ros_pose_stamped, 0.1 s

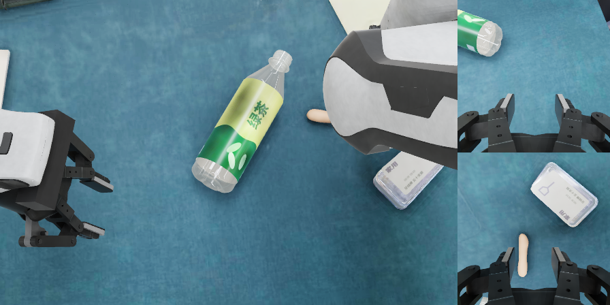R 474 -192 111, 1 1 -100, -98 18 -1, 40. L 359 161 116, -9 -49 -87, -98 17 1, 44. Camera 156 14 838, 34 -2 -94, -5 -100 0
right_pose: {position: {x: 0.4743, y: -0.1921, z: 0.1112}, orientation: {x: -0.640, y: 0.768, z: 0.003, w: 0.008}}
right_gripper: {position: 0.0397}
left_pose: {position: {x: 0.3588, y: 0.1607, z: 0.1163}, orientation: {x: 0.622, y: -0.740, z: 0.162, w: 0.198}}
left_gripper: {position: 0.0445}

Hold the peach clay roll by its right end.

right_pose: {position: {x: 0.4892, y: -0.1858, z: 0.0742}, orientation: {x: -0.631, y: 0.776, z: 0.003, w: -0.001}}
right_gripper: {position: 0.0392}
left_pose: {position: {x: 0.3673, y: 0.1525, z: 0.0847}, orientation: {x: 0.608, y: -0.745, z: 0.168, w: 0.217}}
left_gripper: {position: 0.0444}
